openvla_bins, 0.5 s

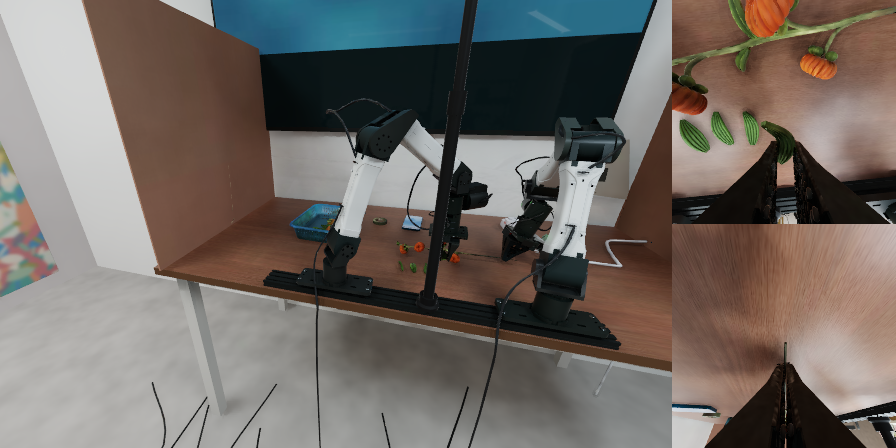R 553 107 887, -31 86 40, -16 37 -91, 1. L 327 96 818, 6 92 39, 93 10 -36, 17. Camera 459, 0 -92 -38

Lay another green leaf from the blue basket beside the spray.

128 128 128 128 128 128 1 128 138 132 128 129 129 40
